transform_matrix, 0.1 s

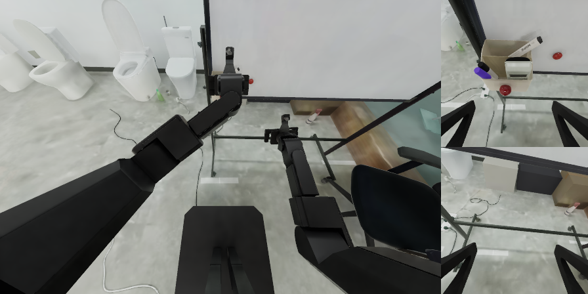R 608 -264 830, 85 -8 -52, -1 -99 13, 99. L 693 -7 1021, 83 -1 -56, -1 -100 1, 100. Base. Camera 218 26 1337, 50 0 -87, 0 -100 0
right matrix: 0.530 -0.015 0.848 0.608 0.106 -0.991 -0.083 -0.264 0.842 0.134 -0.523 0.830; gripper: 0.099
left matrix: 0.563 -0.005 0.826 0.693 0.009 -1.000 -0.012 -0.007 0.826 0.014 -0.563 1.021; gripper: 0.100
base: 0.000 0.000 0.000

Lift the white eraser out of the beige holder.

left matrix: 0.562 -0.015 0.827 0.695 0.010 -1.000 -0.025 -0.010 0.827 0.022 -0.561 1.019; gripper: 0.085
